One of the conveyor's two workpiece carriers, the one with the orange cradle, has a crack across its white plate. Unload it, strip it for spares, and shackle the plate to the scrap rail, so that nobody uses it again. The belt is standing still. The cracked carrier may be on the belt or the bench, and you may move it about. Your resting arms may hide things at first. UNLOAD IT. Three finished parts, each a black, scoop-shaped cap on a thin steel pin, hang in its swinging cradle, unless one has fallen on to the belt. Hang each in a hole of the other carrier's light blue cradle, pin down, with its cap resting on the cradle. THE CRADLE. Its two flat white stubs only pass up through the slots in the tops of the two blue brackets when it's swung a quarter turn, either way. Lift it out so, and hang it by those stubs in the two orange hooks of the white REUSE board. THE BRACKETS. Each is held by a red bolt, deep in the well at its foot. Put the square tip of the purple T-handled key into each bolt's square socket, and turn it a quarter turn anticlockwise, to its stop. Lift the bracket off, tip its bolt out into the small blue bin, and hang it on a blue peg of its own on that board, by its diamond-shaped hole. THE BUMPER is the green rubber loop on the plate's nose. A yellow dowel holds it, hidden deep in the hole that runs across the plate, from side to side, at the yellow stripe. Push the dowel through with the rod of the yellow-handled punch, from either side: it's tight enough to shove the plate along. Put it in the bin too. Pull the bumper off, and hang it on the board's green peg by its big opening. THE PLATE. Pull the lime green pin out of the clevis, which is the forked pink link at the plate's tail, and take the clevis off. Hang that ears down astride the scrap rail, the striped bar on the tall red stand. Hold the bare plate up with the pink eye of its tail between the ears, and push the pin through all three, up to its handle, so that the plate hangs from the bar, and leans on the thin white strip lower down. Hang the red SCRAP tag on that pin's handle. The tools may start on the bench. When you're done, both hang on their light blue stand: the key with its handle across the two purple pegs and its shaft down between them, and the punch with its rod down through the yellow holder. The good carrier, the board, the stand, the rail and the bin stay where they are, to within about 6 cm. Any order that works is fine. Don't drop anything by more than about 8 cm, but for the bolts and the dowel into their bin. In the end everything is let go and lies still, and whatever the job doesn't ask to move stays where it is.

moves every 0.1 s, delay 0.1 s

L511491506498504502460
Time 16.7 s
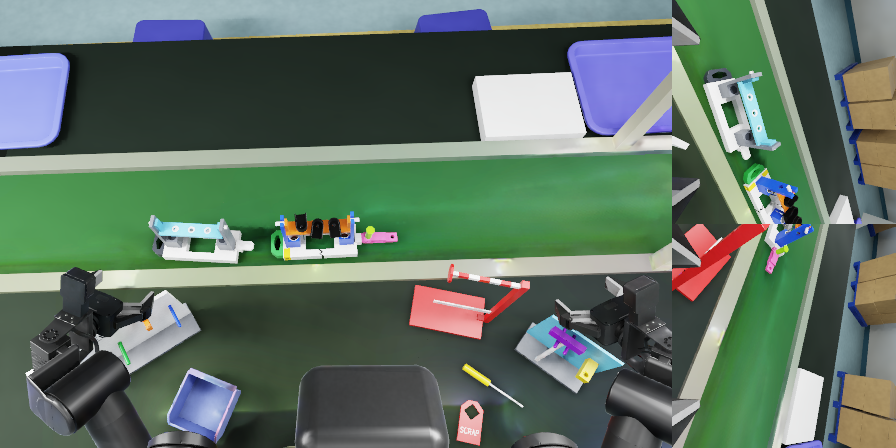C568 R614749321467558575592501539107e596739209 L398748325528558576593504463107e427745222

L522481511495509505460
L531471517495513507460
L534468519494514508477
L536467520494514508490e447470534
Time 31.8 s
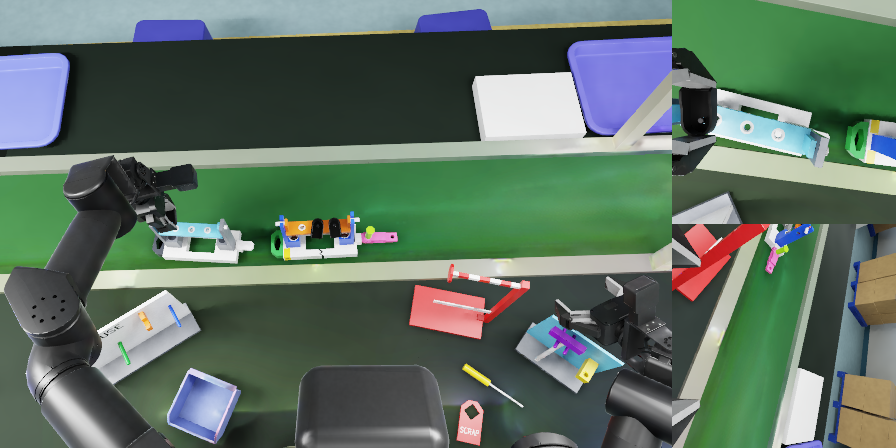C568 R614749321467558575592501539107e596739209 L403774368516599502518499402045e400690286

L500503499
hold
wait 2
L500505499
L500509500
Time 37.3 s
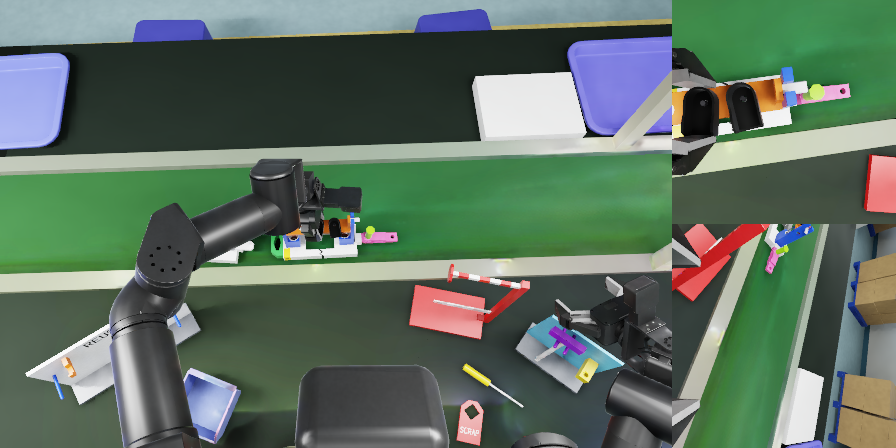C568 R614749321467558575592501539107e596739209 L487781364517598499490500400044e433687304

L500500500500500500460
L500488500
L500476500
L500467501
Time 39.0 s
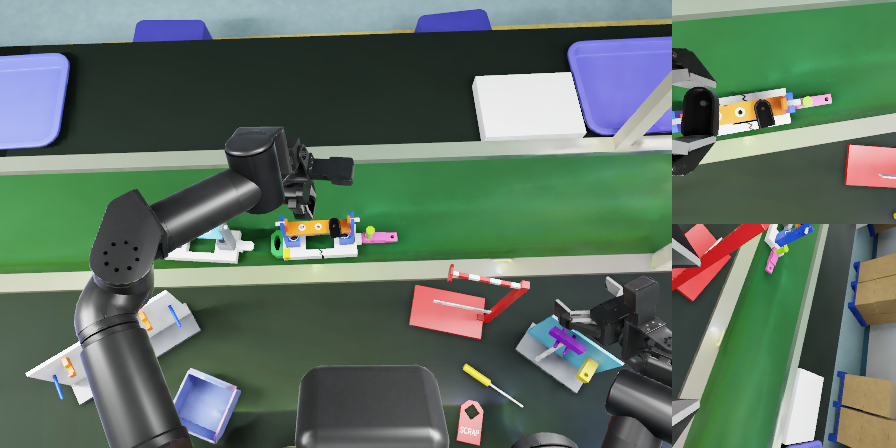C568 R614749321467558575592501539107e596739209 L479754368520598499489501401044e424674302

L417488519500496498490e464508483
L440494509e475506487
L474498503e490503494
L497500500
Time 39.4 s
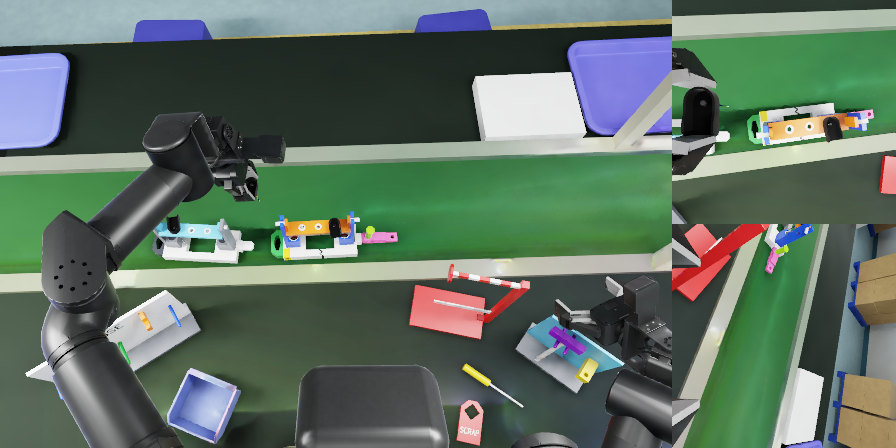C568 R614749321467558575592501539107e596739209 L451750375522598500493501400044e411676297

L501499500
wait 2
L489500497500500502490e494497496
L459502488501500504490e476492485
L426506473501500506490e456488468
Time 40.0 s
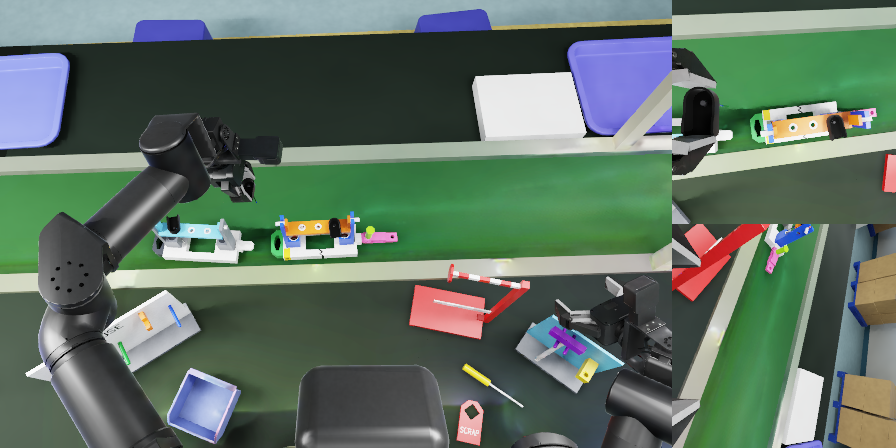C568 R614749321467558575592501539107e596739209 L449750373521598500492502400044e408676294

L409512457500498505490e445487453
L418516444499498502490e448490446
L440516443498498499490e458495449
L467511460498498498490e475499465
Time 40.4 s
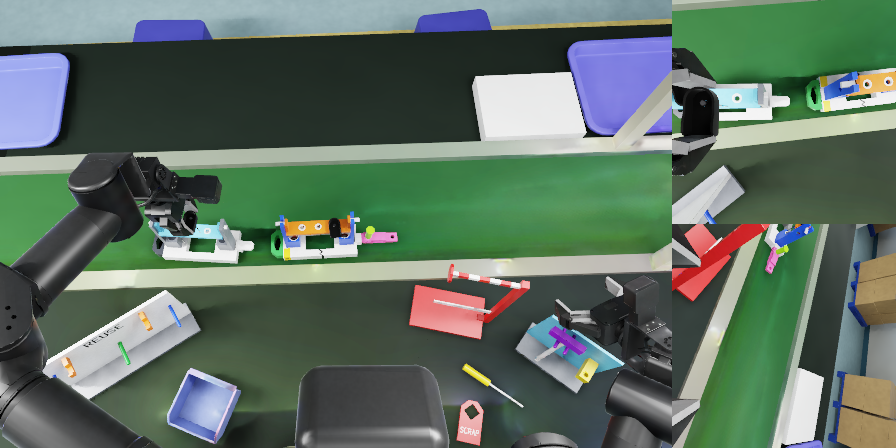C568 R614749321467558575592501539107e596739209 L415757352517599499493500400044e390672277

L488504483e490500485
L498500497
hold
hold
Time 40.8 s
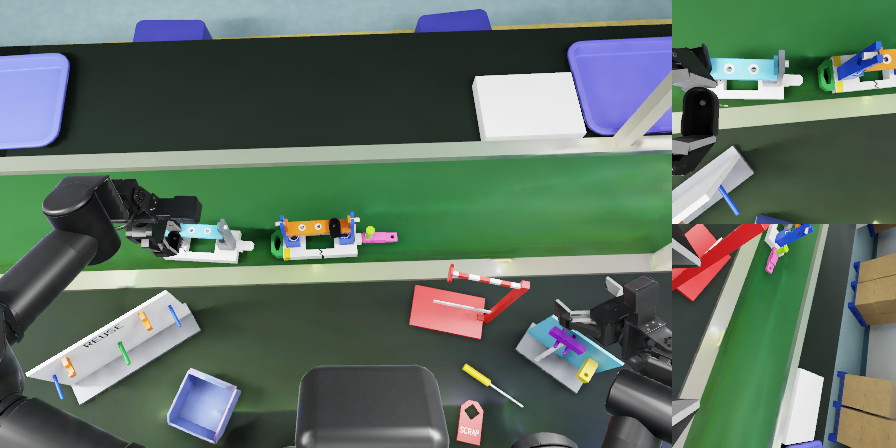C568 R614749321467558575592501539107e596739209 L412758348517598498494499400044e386672271

hold
L500501510499500500490
L501502520498499500490
L502503523
L502503520498500501490
L501503515
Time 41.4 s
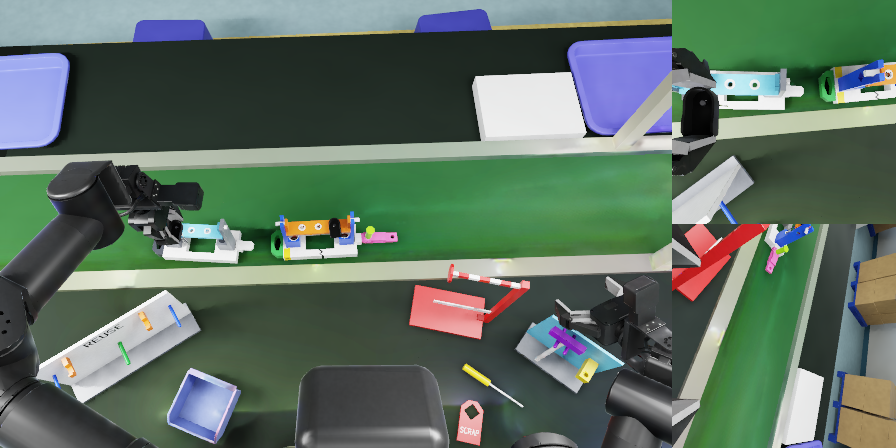C568 R614749321467558575592501539107e596739209 L412759356517598496495497400044e390672278

L502502509
L501502507
L501501508499499500490
L501501508
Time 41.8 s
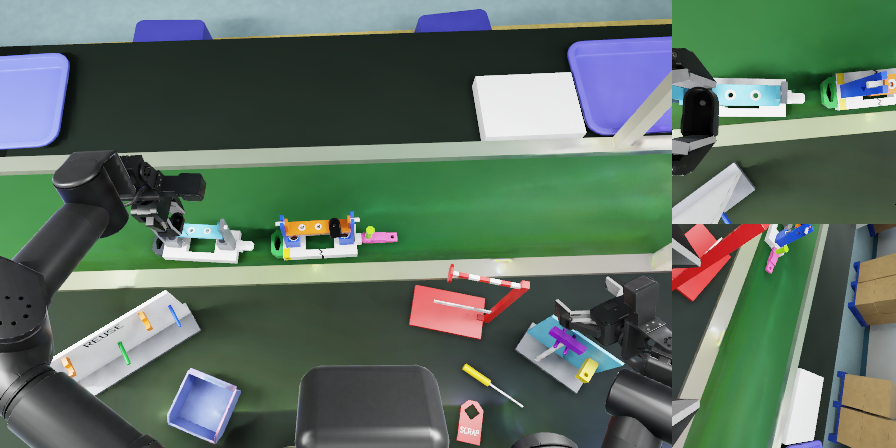C568 R614749321467558575592501539107e596739209 L412759359517599495495496400044e394673282

L501501506
L501501505
L501501505
L501501505499500500490
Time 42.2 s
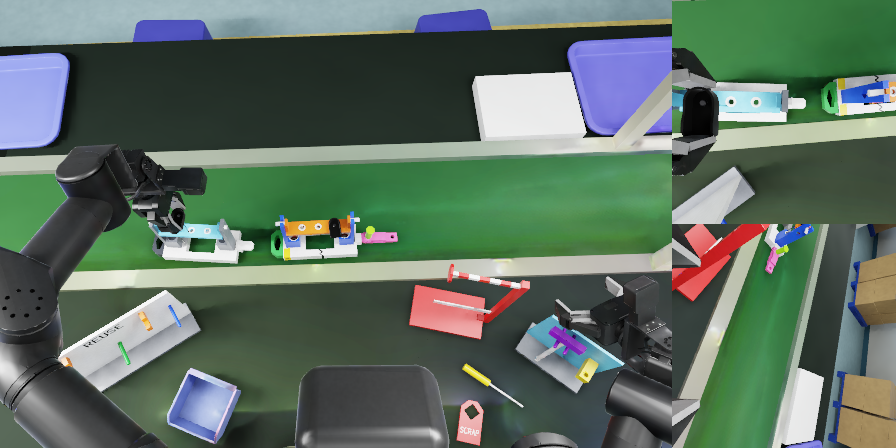C568 R614749321467558575592501539107e596739209 L412759362516599495495496400044e396674285

L501501505
L501501504
L501500501
hold
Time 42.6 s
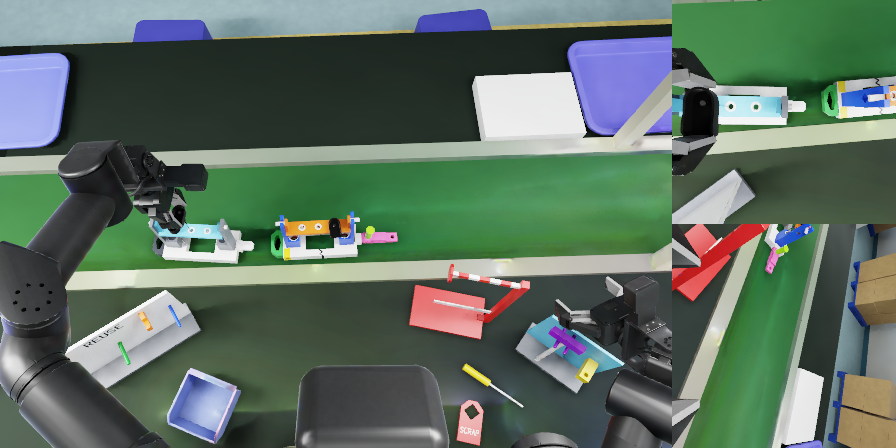C568 R614749321467558575592501539107e596739209 L412760363516599495495495400044e398675286

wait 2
L502501499
L502502499
L501504500
L500505500
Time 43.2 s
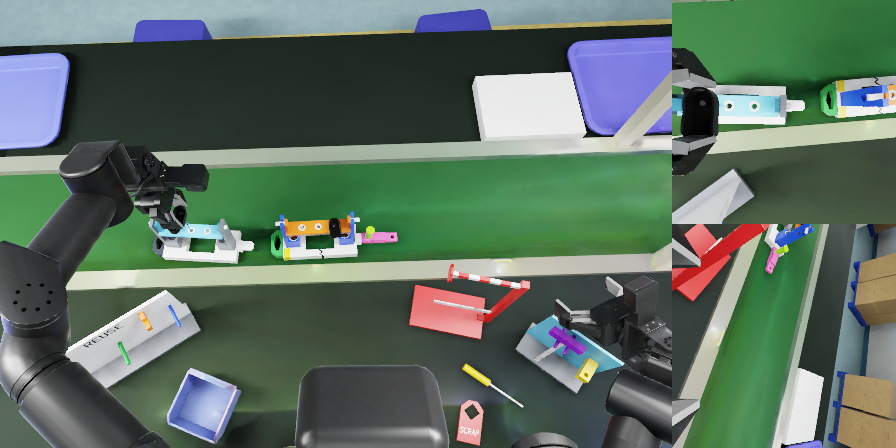C568 R614749321467558575592501539107e596739209 L413760363516598494495495400044e398675286

L500506499
L500505500
L500505500
L500505500
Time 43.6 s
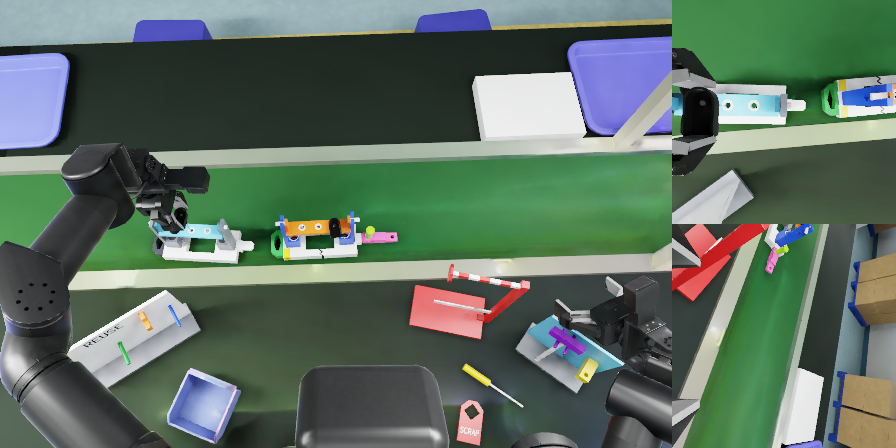C568 R614749321467558575592501539107e596739209 L413762363516598494495495400044e398676287

L500505500
L500506500
L500506500
L500506500
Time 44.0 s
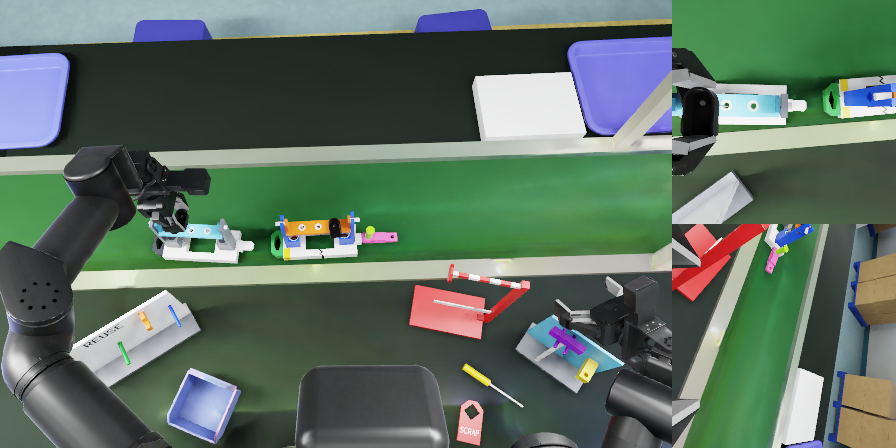C568 R614749321467558575592501539107e596739209 L413764363516598494495495400044e398677287

L500506500
L500506500
L500504500
L500504500
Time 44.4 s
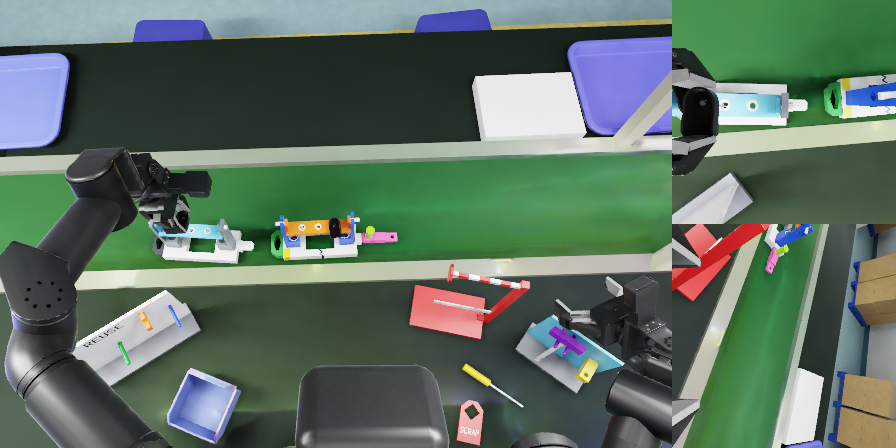C568 R614749321467558575592501539107e596739209 L413766363516598494495495400044e399678287

L500505500
L500506500
L500506500
L500506500
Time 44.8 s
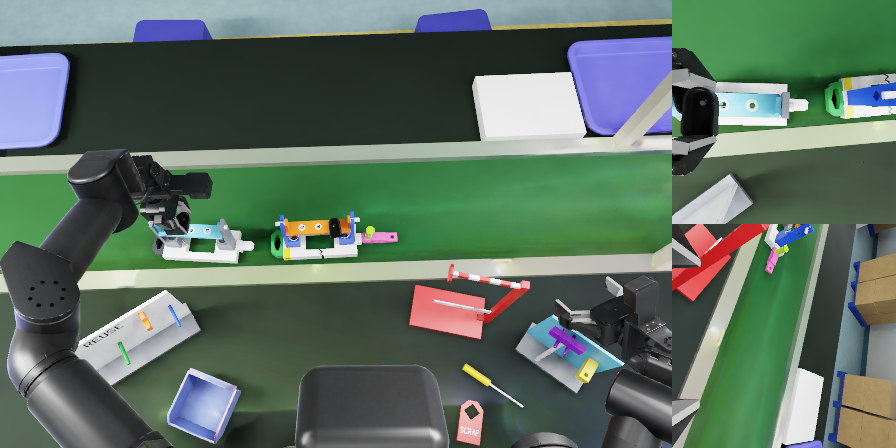C568 R614749321467558575592501539107e596739209 L413768363516598494495495400044e399679288

L500506499
L500506500
L500505500
L500504500
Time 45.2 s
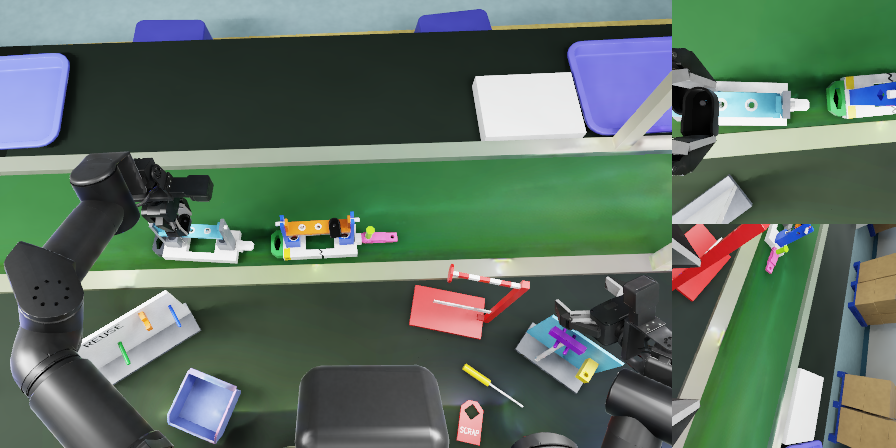C568 R614749321467558575592501539107e596739209 L412770363516598494495495400044e400680288

L500504500
L500505500
L500506500
L500506500
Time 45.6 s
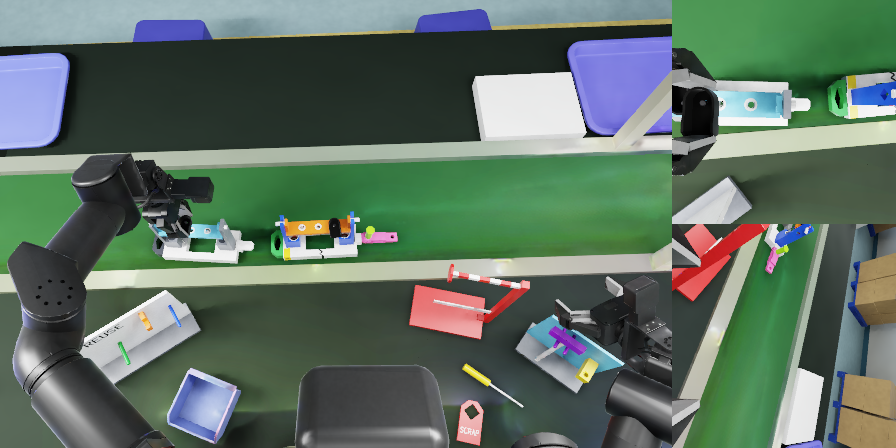C568 R614749321467558575592501539107e596739209 L412772362516598494495495400044e400681288

L500506500
L500506500
L500506500
L500505500
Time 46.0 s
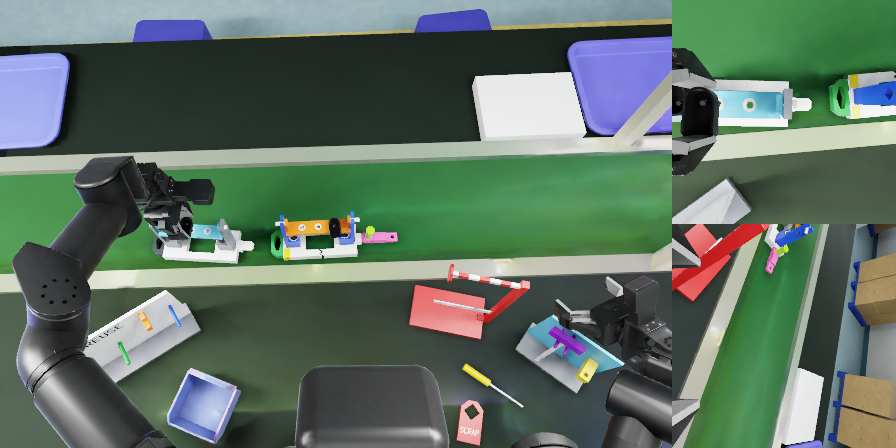C568 R614749321467558575592501539107e596739209 L412774362516598494495495400044e401682289

L500504500
hold
hold
hold
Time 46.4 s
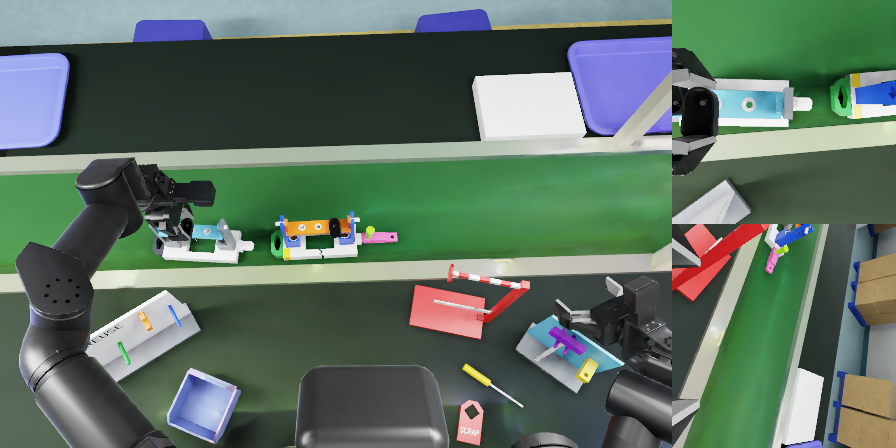C568 R614749321467558575592501539107e596739209 L412775362516598494495495400044e401683289

hold
L500504500
L500509500
L500512499
L500512499
L500509499
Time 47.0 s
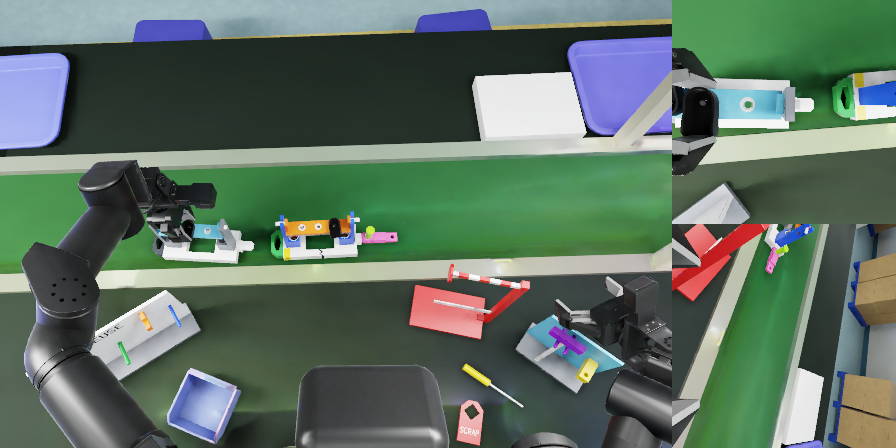C568 R614749321467558575592501539107e596739209 L412779362516598494495495400044e402684290

L500507499
L500503499
hold
L500500500500500500514
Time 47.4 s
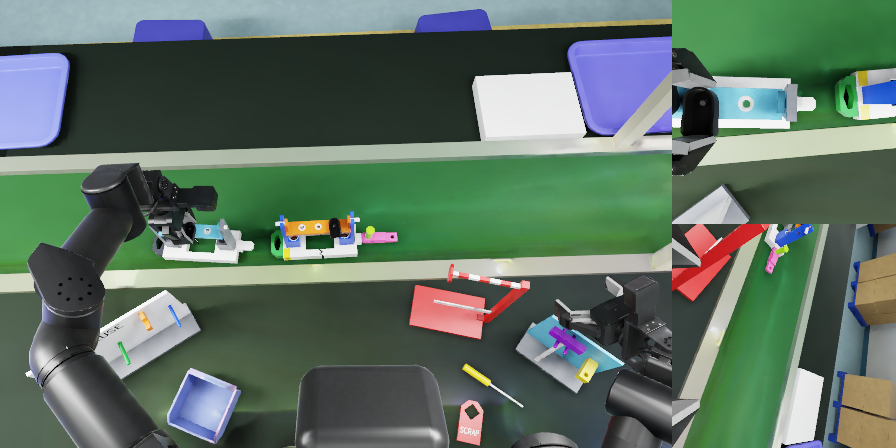C568 R614749321467558575592501539107e596739209 L412781362516598494495495400044e403686290

L500500500500500500510
L500500500500500500507
hold
hold
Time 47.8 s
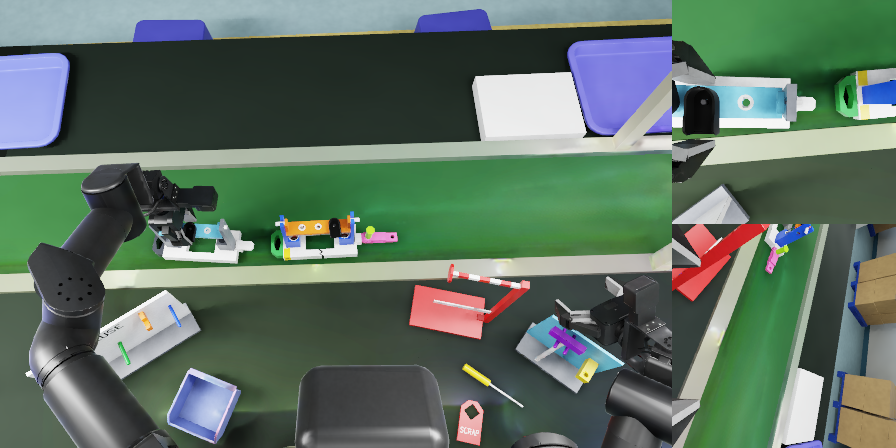C568 R614749321467558575592501539107e596739209 L412781362516598494495495400053e403686290

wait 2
L500487500
L500474500
L499464502
L498462501
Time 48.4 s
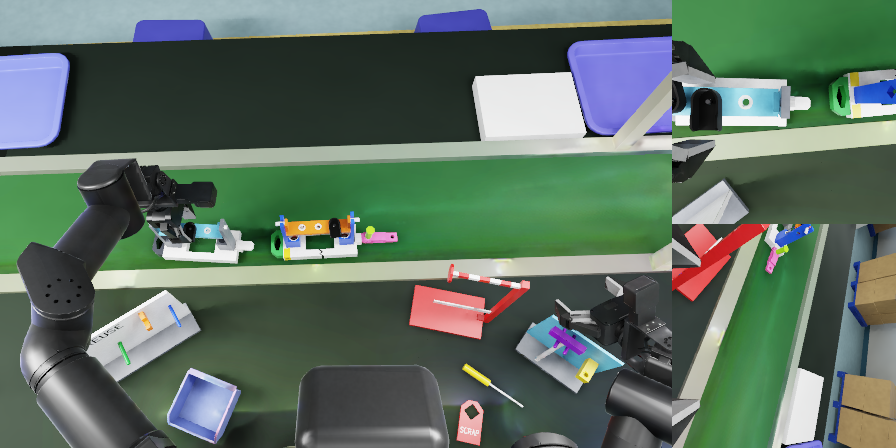C568 R614749321467558575592501539107e596739209 L413774362517598494495495400053e401682289

L498462501
L498464501
L499479501
L499493501
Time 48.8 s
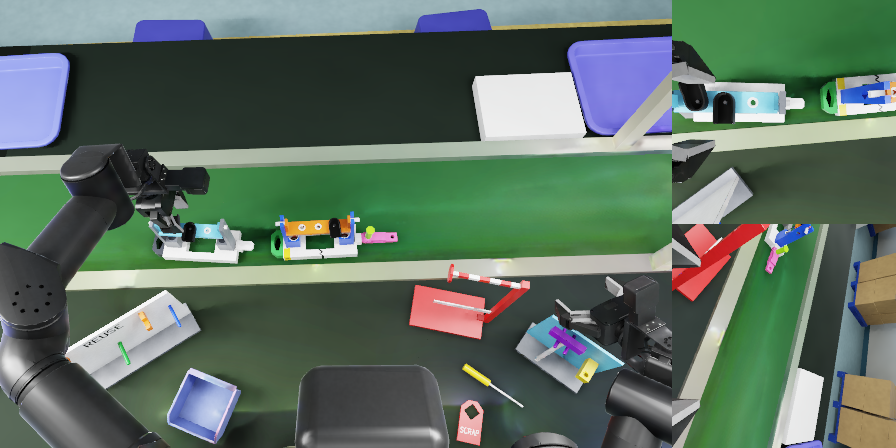C568 R614749321467558575592501539107e596739209 L413760362517598494495495400053e397675286

hold
L498501499
L498501499
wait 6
L507500504500499499500e503500503
L527501513502498498500e511500510
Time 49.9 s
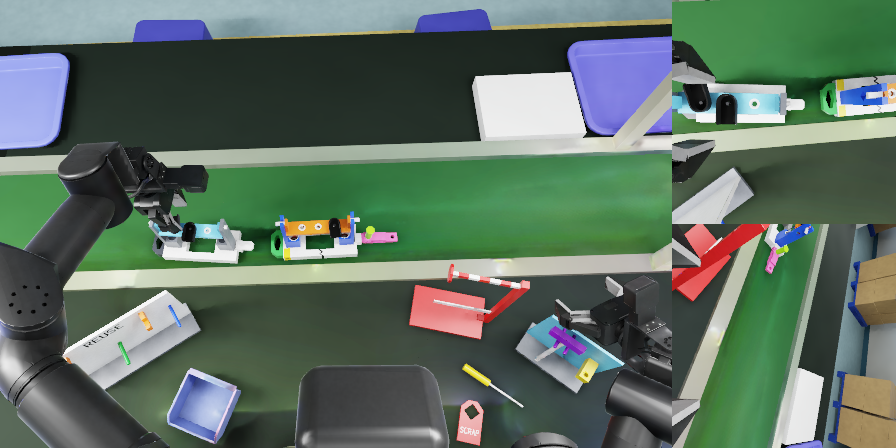C568 R614749321467558575592501539107e596739209 L413760363517598494496495400053e399674287

L554503524504496497500e522501519
L580504529504496496500e534502527
L598507526504496497500e544503530
L607510516503495498500e550504529
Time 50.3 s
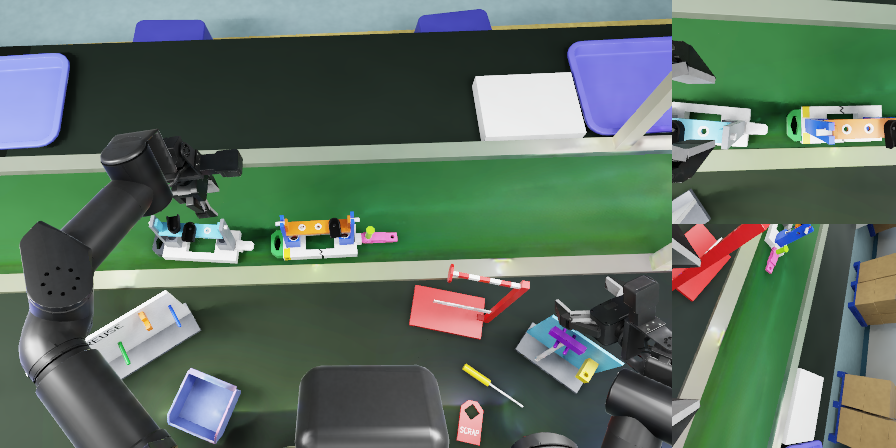C568 R614749321467558575592501539107e596739209 L440762375521598503506502400053e410675295

L611513501501496498500e554505526
L606515488499497500500e556505522
L593516477498498502500e554506516
L578514471497499503500e547506511
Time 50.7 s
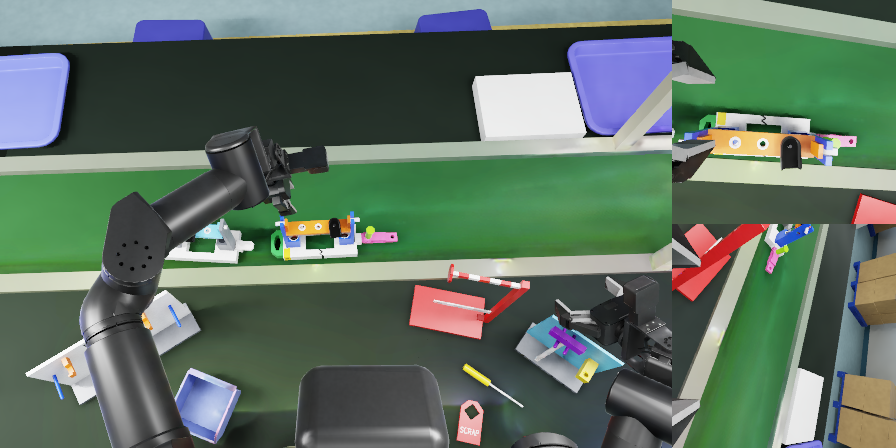C568 R614749321467558575592501539107e596739209 L481767373520598505514502401053e430677304

L558511472497500503500e537505506
L536506481e523503503
L515502491e509501501
L503500498
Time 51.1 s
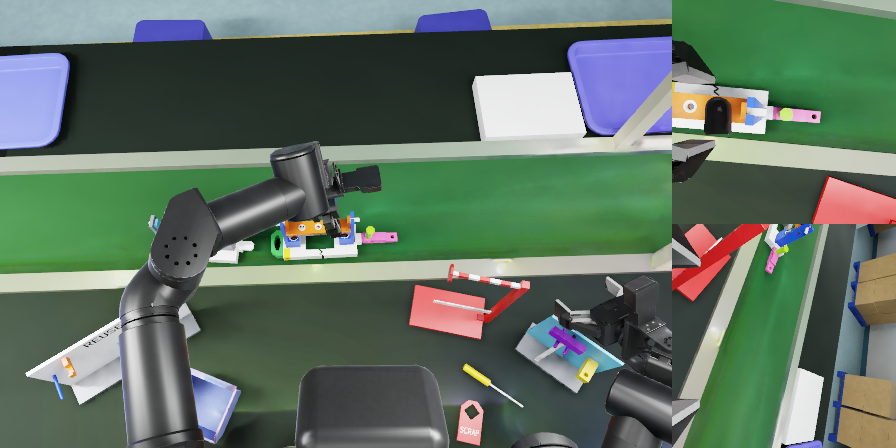C568 R614749321467558575592501539107e596739209 L496770365517598503514500401053e441678307

hold
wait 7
L501511499500499500500
L501523498499498500500
L500528497
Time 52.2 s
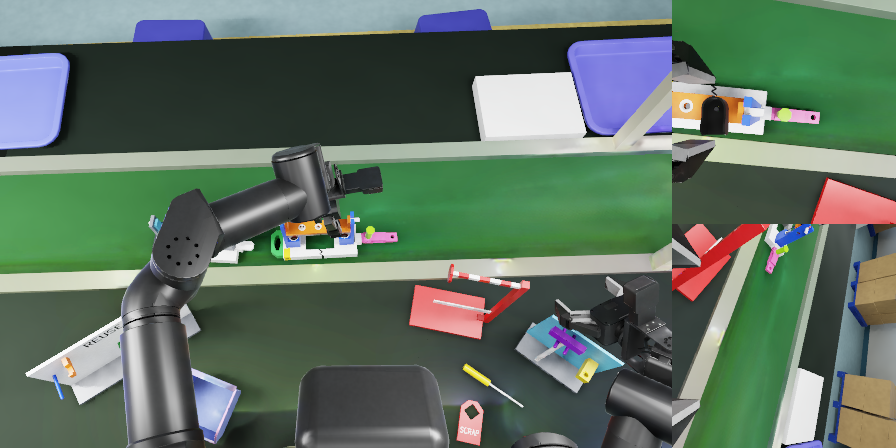C568 R614749321467558575592501539107e596739209 L497773365518598503515500401053e442680307

L499526498
L499517499
L499510499
L500504501
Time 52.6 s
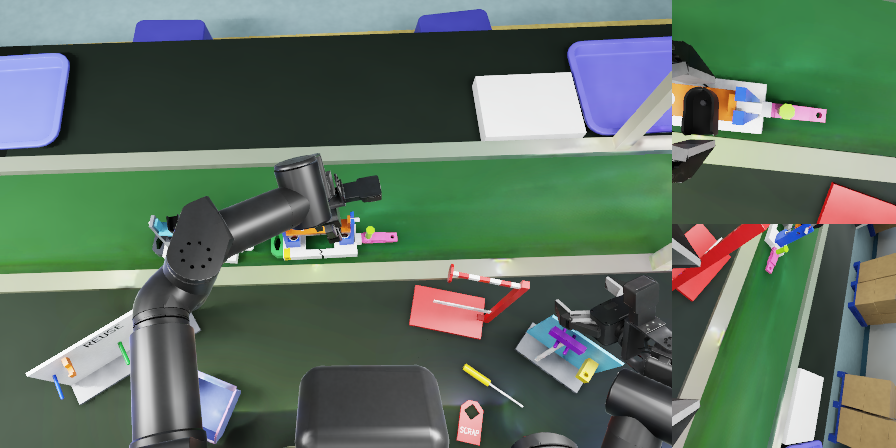C568 R614749321467558575592501539107e596739209 L497781364518598502516499401053e444685306

L499502501
L499501500500500501460
L499501500500500501460
L499501501500500500460
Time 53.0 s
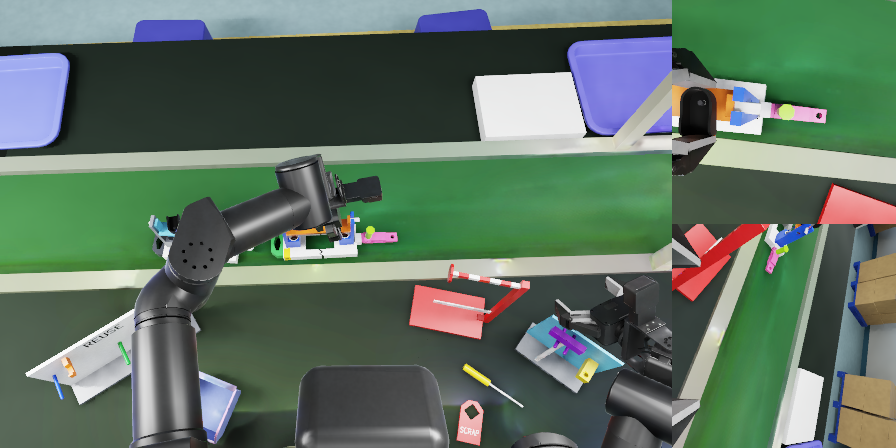C568 R614749321467558575592501539107e596739209 L497781364518598502516499401045e444685306

L499501501501500500460e497504499
L499501500500500500460
L500488498
L499476500
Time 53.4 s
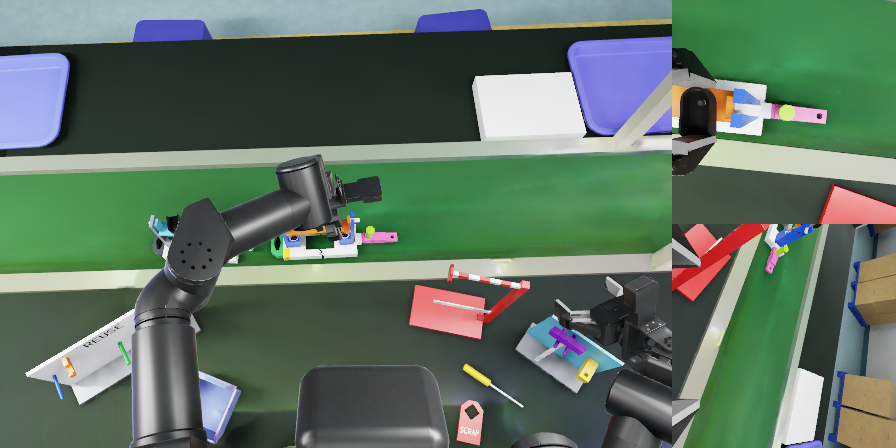C568 R614749321467558575592501539107e596739209 L497781364517598502516499401045e444685306

L500468503
L501465504
L501465503
L501465503
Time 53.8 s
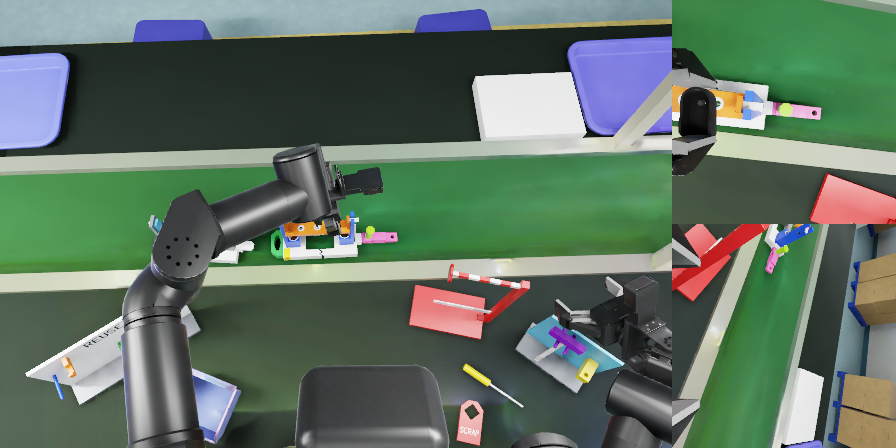C568 R614749321467558575592501539107e596739209 L497770364517598501516498401045e441679307

L501466503
L501466503
L500479503
L500491503
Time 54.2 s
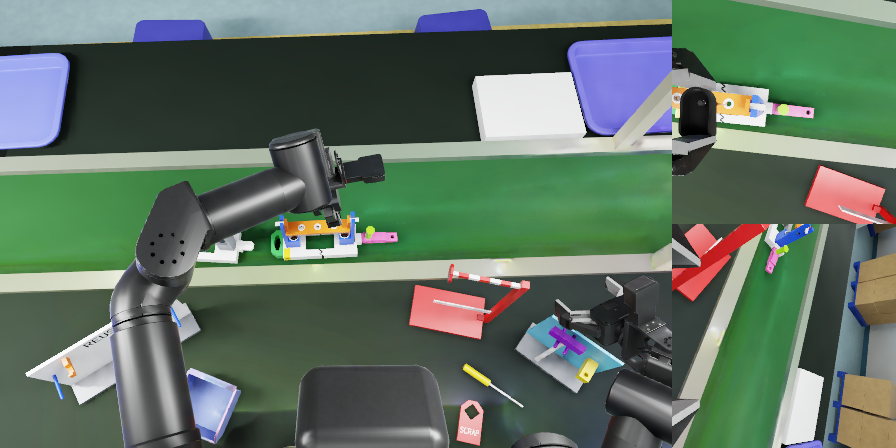C568 R614749321467558575592501539107e596739209 L497758364517598501516498401045e439672307

L500498501
hold
hold
L496498505e496501500
L483498516502500497490e488503498
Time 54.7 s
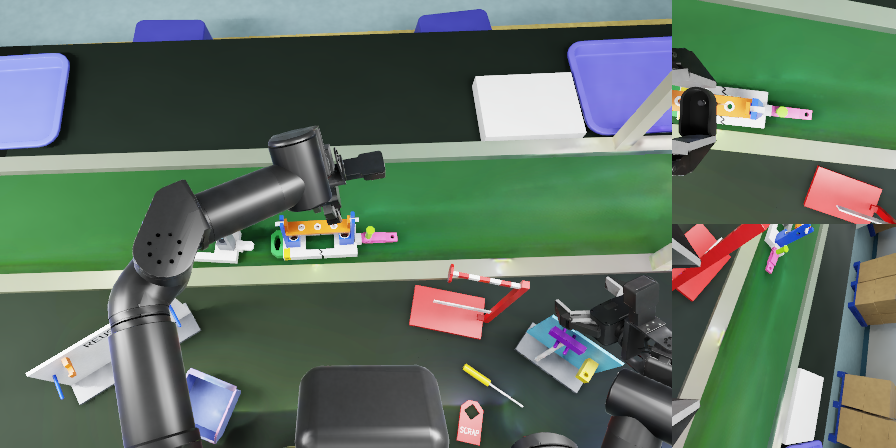C568 R614749321467558575592501539107e596739209 L497757365517598502515499401045e438671306

L465497530502499494490e477506496
L441497537502498495490e469510494
L425500534502499497490e465511491
L417502525e465511489
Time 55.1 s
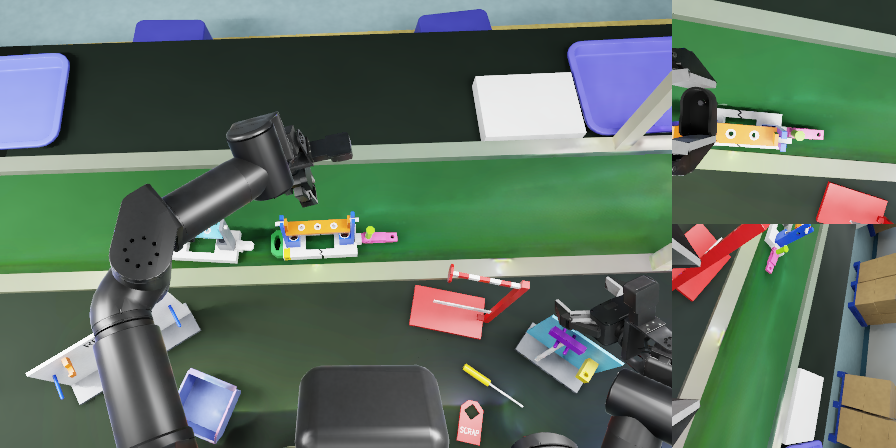C568 R614749321467558575592501539107e596739209 L480755376524597504514501401045e430674304

L416504516500500502490e468510488
L428506506499500503490e475509490
L455504500498500502490e485506493
L482502500e494502497
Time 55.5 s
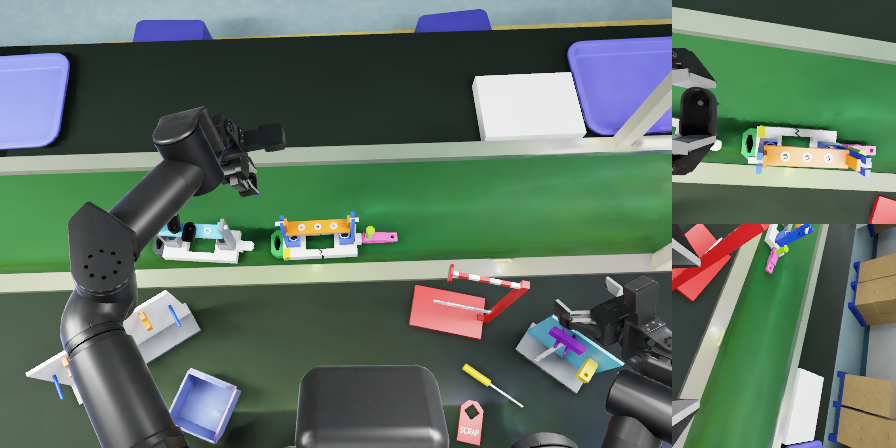C568 R614749321467558575592501539107e596739209 L448756381521598503513500401045e418677300

L497500501
hold
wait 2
L493500496500501501490e493498497
L474498484500505503490e477492488
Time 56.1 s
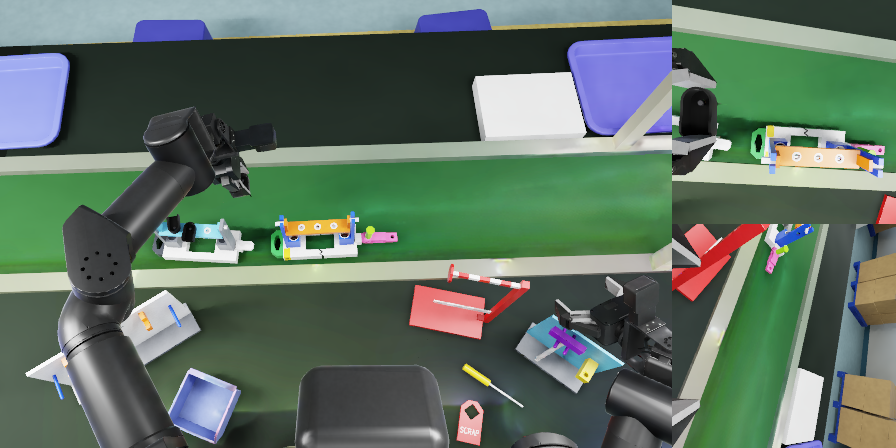C568 R614749321467558575592501539107e596739209 L447756380521598502512500401045e415677299

L452497468498508504490e459485477
L440499452496509504490e450482467
L445502442495509503490e451484461
L461504443495507500490e459489462
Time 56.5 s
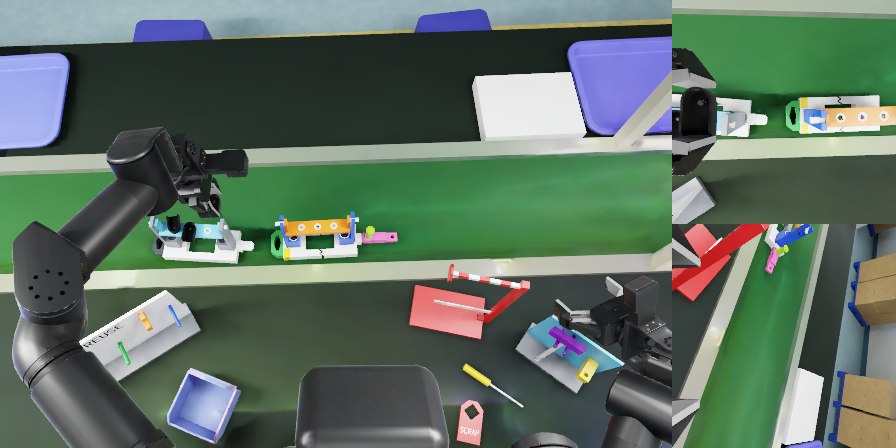C568 R614749321467558575592501539107e596739209 L430757365517599496500496400045e402672290

L479503461496505499490e475494474
L491500484e490498489
L499499497
hold
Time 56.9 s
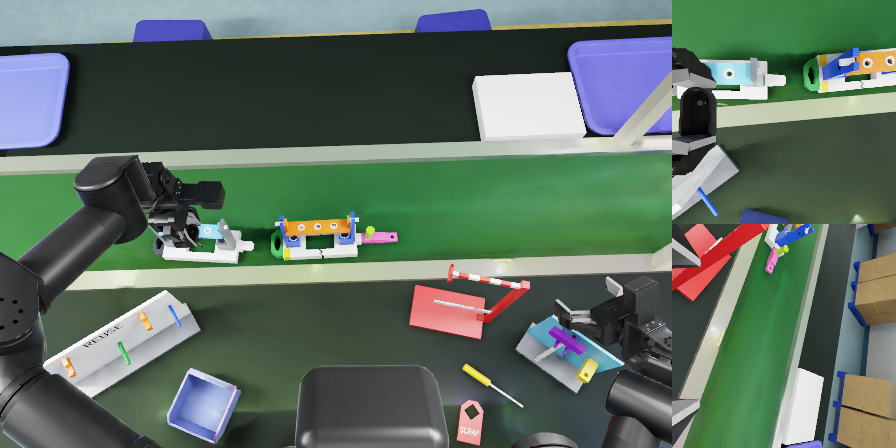C568 R614749321467558575592501539107e596739209 L422758351516598490494491401045e393670281

hold
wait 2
L500501512502499500490e505502506
L502505532504499500490e517506519
L505507536504499500490e522508522
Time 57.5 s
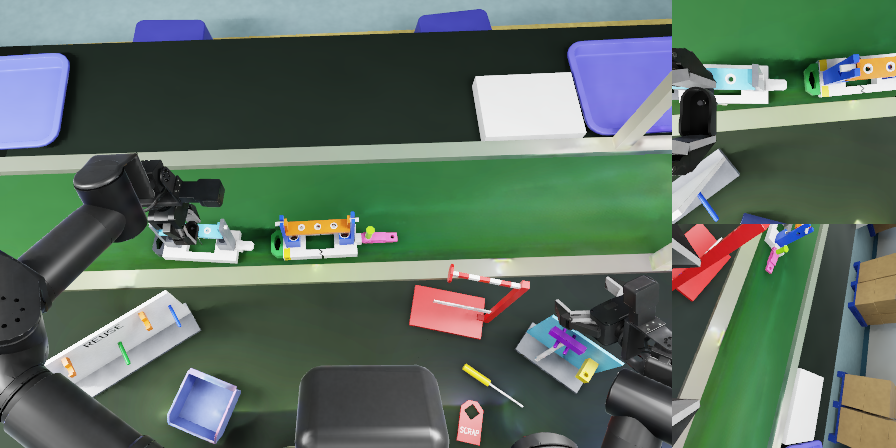C568 R614749321467558575592501539107e596739209 L421758355517598492495493400045e394671282

L504505518e513505513
L502503503
hold
hold
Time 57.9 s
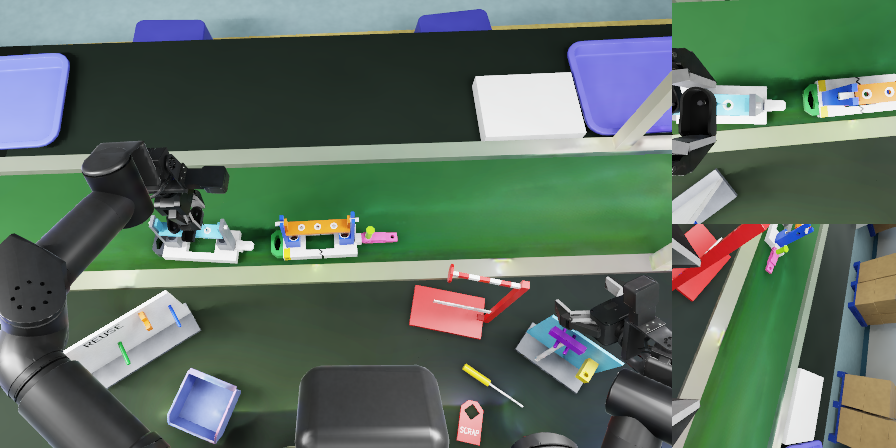C568 R614749321467558575592501539107e596739209 L423759362517598495495496400045e398672287

hold
L499502500
L499503500
L500504500
L500505500
L500506500
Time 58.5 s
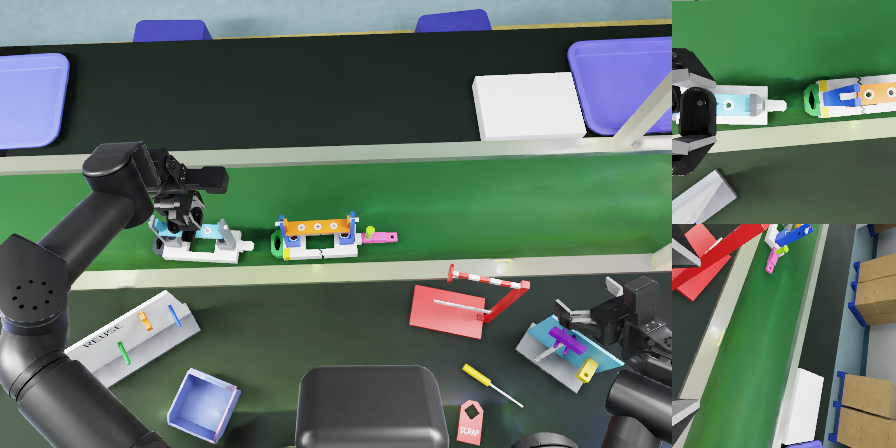C568 R614749321467558575592501539107e596739209 L422761362517599495495496400045e399673287

L500505500
L500505500
L500505500
L501506499
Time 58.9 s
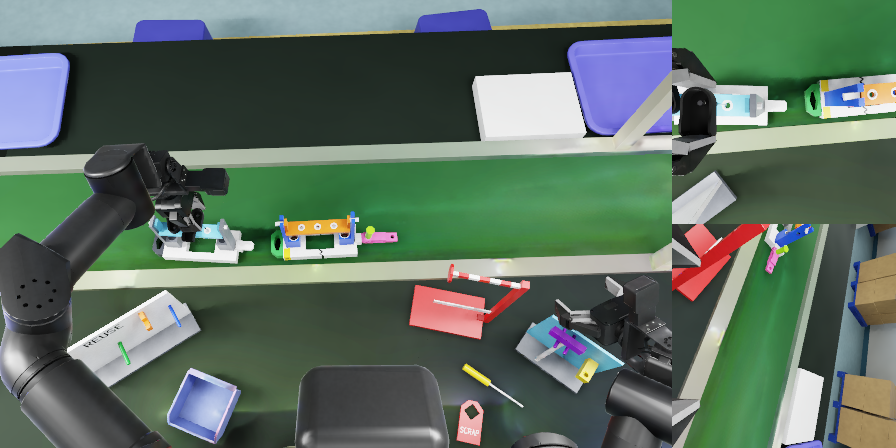C568 R614749321467558575592501539107e596739209 L422762362517599495495496400045e399674287

L501506499
L500506500
L500506500
L500506500
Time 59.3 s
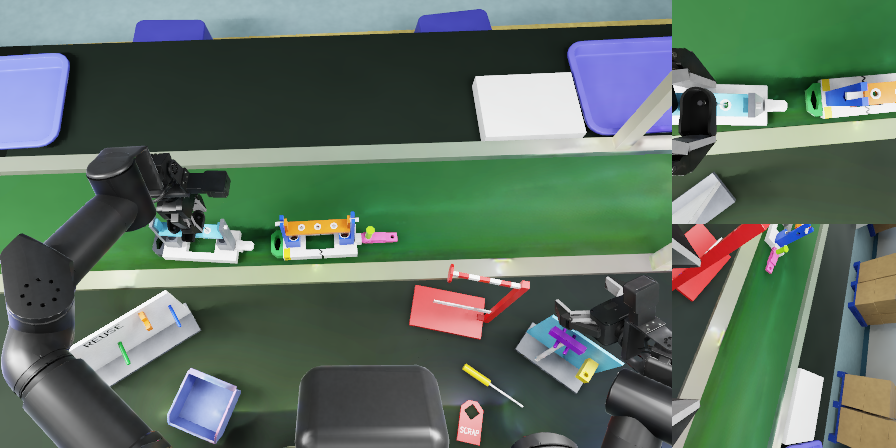C568 R614749321467558575592501539107e596739209 L422765362517599495495496400045e399675288

L501506499
L501504500
L501504500
L500505500
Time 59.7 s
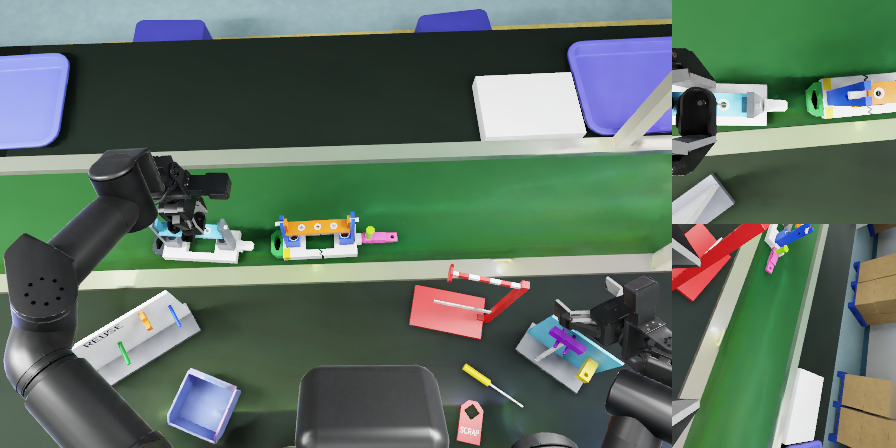C568 R614749321467558575592501539107e596739209 L422767362516599495495496400045e400676288

L500506499
L500506499
L501505500
L500505500
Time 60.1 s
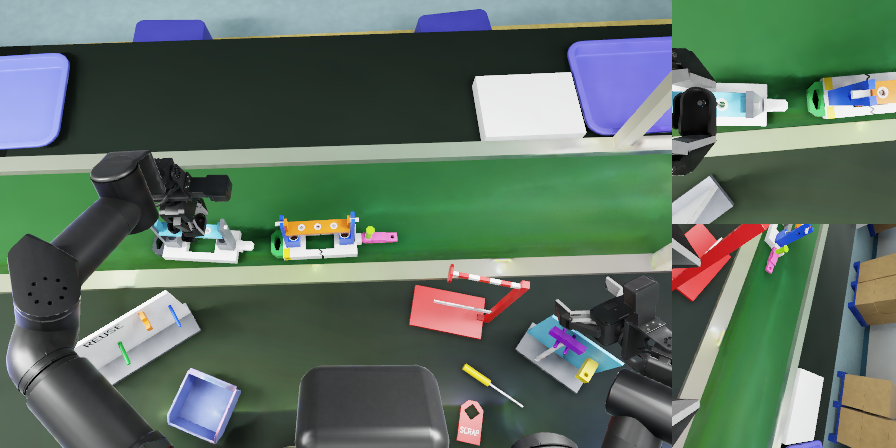C568 R614749321467558575592501539107e596739209 L422769362517599495495496400045e400677288

L500506500
L500506500
L501504500
L501504500
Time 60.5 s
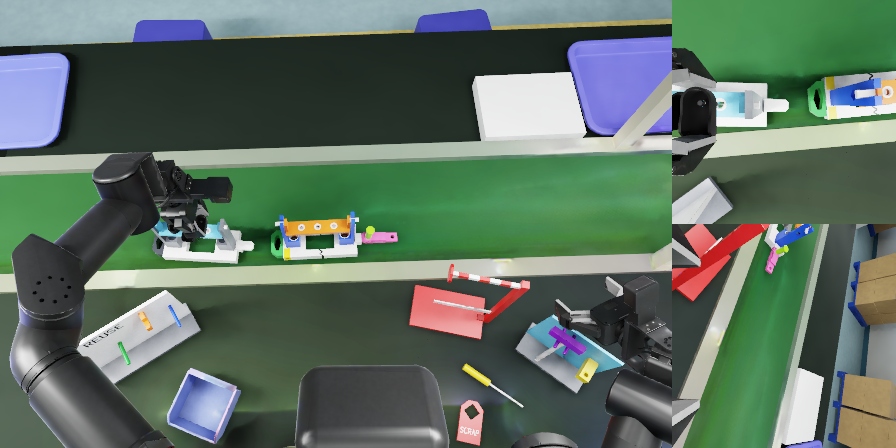C568 R614749321467558575592501539107e596739209 L422771362516599495495496400045e401678289

L501505500
L501506500
L501506500
L500505500
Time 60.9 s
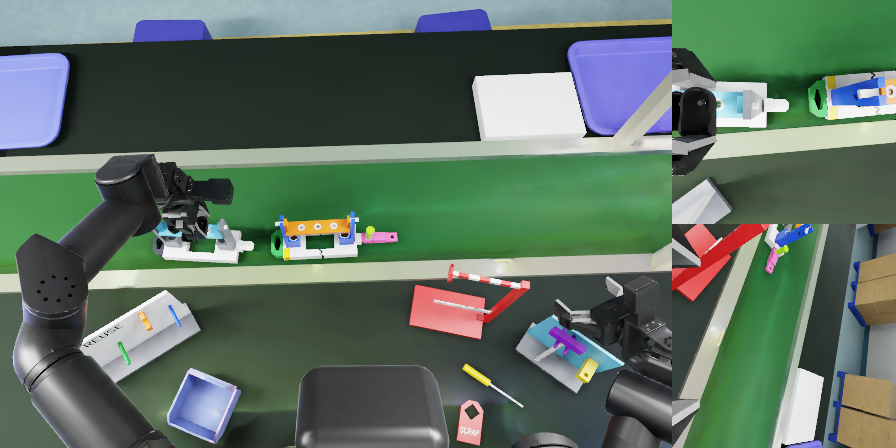C568 R614749321467558575592501539107e596739209 L422772362516599495495496400045e401679289

L500505499
L501507499
L500500500
L500500500
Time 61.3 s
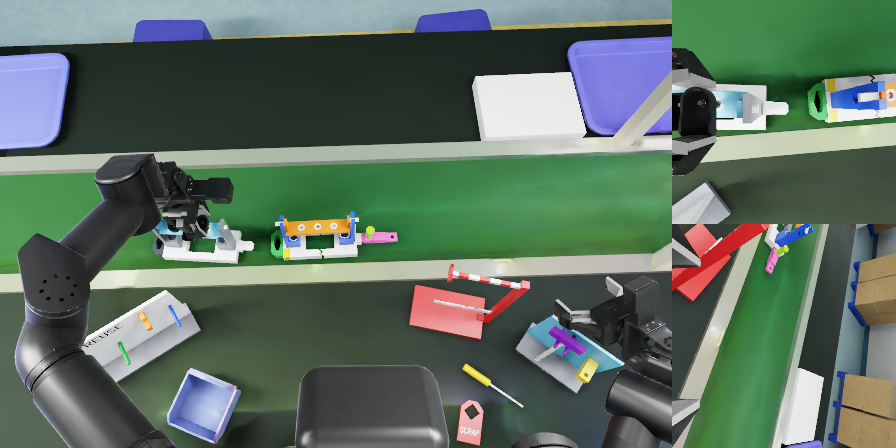C568 R614749321467558575592501539107e596739209 L422773363517598496496496400045e402679290

hold
hold
L500503499
L500505498
